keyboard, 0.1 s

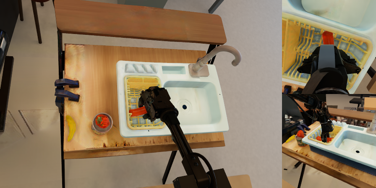R 218 708 216, 6 100 2, 38 0 -93, 35. Camera 738, 26 90 34, 96 -28 0

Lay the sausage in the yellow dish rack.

> r9
